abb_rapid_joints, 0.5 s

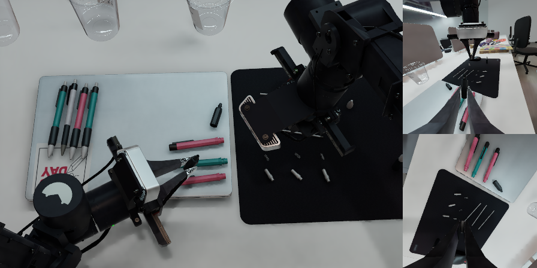R joints 22 114 106 -75 -9 -95, 369 -118 116, 1 20 -98, 88 47 11, 9. L joints -27 104 23 78 35 12, 308 40 106, 47 -88 -6, -88 -46 -13, 12. Camera -3 4 849, 44 1 -90, -1 -100 -2
T_ROB_R: MoveAbsJ [22.4,113.8,106.2,-74.7,-9.3,-95.3], vmax, fine, tool0;
T_ROB_R: g_MoveTo 9.0;
T_ROB_L: MoveAbsJ [-26.7,104.0,22.9,77.9,35.4,12.3], vmax, fine, tool0;
T_ROB_L: g_MoveTo 11.7;

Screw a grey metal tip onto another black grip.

T_ROB_R: MoveAbsJ [30.4,114.4,115.4,-79.8,-16.9,-150.1], vmax, fine, tool0;
T_ROB_R: g_MoveTo 0.0;
T_ROB_L: g_MoveTo 0.0;
